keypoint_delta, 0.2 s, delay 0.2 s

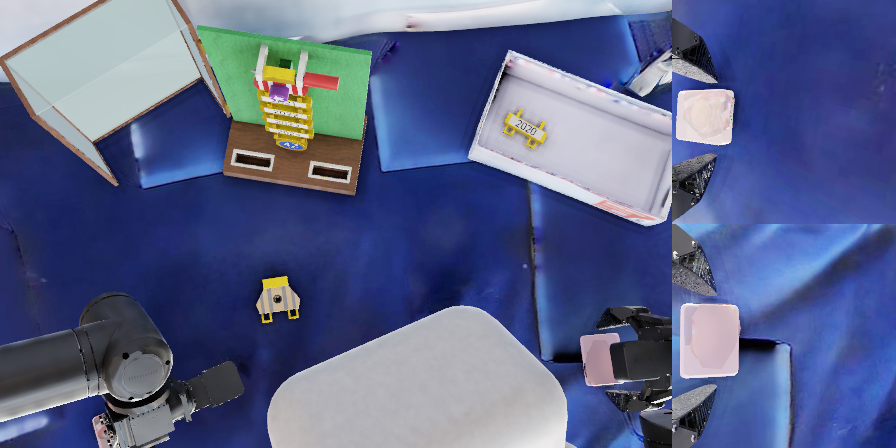R 391 1121 9, -32 95 -2, -8 0 100, 87. L -299 1124 -84, -31 94 -13, 38 0 -92, 72. Camera 1132, 0 98 19, 100 0 0

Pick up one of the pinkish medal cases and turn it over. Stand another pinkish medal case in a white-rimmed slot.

R501506500500500495499500504 L499499500500500495498500504
